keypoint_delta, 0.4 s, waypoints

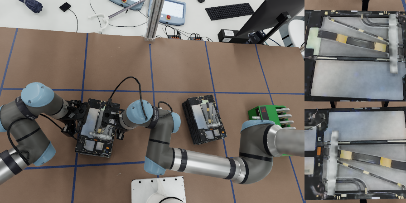R -15 856 203, -24 97 4, 12 -1 99, 0. L -187 862 221, 25 97 -3, -11 0 -99, 88. Camera 980, 16 92 37, 99 -17 0

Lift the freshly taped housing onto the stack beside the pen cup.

R490512495496500500496500500 L494516499501500499502500499
